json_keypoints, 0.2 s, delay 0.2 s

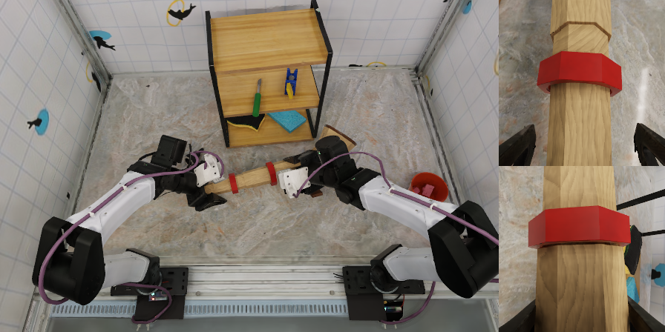R 276 -72 122, 48 62 -62, 68 17 71, 54. L 223 120 111, 15 -68 -72, -97 -25 4, 73. Camera -179 5 951, 49 3 -87, 0 -100 -4
{"right": {"points": [218.7, -147.1, 196.0, 251.3, -78.5, 96.0, 301.6, -65.8, 148.3]}, "left": {"points": [205.2, 201.2, 197.5, 178.1, 107.8, 113.3, 267.5, 131.4, 109.3]}}

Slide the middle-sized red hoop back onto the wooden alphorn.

{"right": {"points": [218.8, -147.1, 196.2, 255.7, -77.4, 100.8, 297.2, -66.9, 143.9]}, "left": {"points": [202.6, 209.8, 206.4, 177.2, 116.9, 121.7, 264.9, 138.1, 120.2]}}
